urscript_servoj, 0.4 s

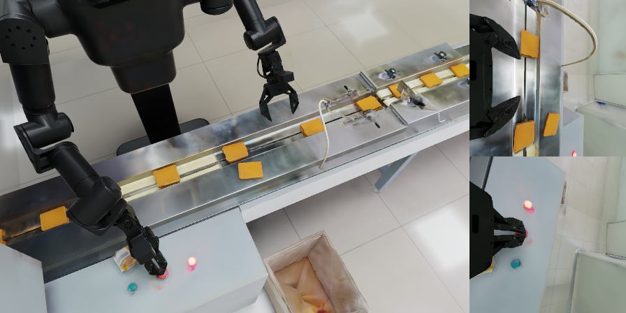R joints -10 -18 21 -91 -37 57 -20, 460 -171 41, 49 9 -87, 17 -99 0, 0. L joints 69 23 24 -111 29 7 -12, 107 449 82, 62 0 -79, 0 -100 0, 95. Camera 748 -39 1087, -48 21 -85, 40 92 0
servoj([-0.1661, -0.3137, 0.3739, -1.5926, -0.6447, 0.9972, -0.3554]) # right
rq_move(255) # right
servoj([1.2029, 0.3931, 0.4193, -1.9329, 0.4987, 0.1156, -0.2109]) # left
rq_move(0) # left

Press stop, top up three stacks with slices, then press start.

servoj([-0.1414, -0.3164, 0.3326, -1.6959, -0.6948, 1.1088, -0.4124]) # right
rq_move(147) # right
servoj([1.1865, 0.4040, 0.4218, -1.9114, 0.5115, 0.1157, -0.2273]) # left
